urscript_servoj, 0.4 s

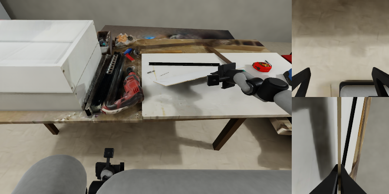R joints -9 60 -12 -111 -32 -6 -25, 620 -257 94, 80 34 -49, 47 15 87, 3. L joints 42 20 2 -106 5 21 -2, 335 232 -287, 63 1 -77, 0 -100 -1, 89. Torso joints 584. Base. Camera 64 60 506, 70 0 -72, 1 -100 0
servoj([-0.1595, 1.0482, -0.2063, -1.9296, -0.5639, -0.1001, -0.4345]) # right
rq_move(247) # right
servoj([0.7318, 0.3423, 0.0423, -1.8552, 0.0924, 0.3721, -0.0275]) # left
rq_move(3) # left
set_torso([0.584])
set_base([0.000, 0.000, 0.0000])

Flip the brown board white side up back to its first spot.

servoj([-0.1676, 1.0221, -0.2236, -1.8888, -0.6181, -0.1294, -0.4242]) # right
rq_move(255) # right
rq_move(4) # left
set_base([0.000, 0.000, -0.0002])
